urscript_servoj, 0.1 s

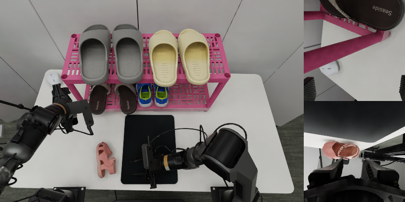R joints 51 118 -27 -44 -61 -5, 117 55 71, -6 89 -44, -98 -13 -13, 47. L joints -14 70 -49 21 40 51, 314 286 240, 60 11 -79, -77 -20 -61, 79. Camera 2 -3 866, 46 -1 -89, 0 -100 1
servoj([0.8816, 2.0611, -0.4749, -0.7762, -1.0643, -0.0891]) # right
rq_move(135) # right
servoj([-0.2413, 1.2226, -0.8509, 0.3704, 0.7018, 0.8918]) # left
rq_move(52) # left

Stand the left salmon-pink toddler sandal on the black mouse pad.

servoj([0.9237, 2.1023, -0.5110, -0.7438, -1.0894, -0.0416]) # right
rq_move(48) # left
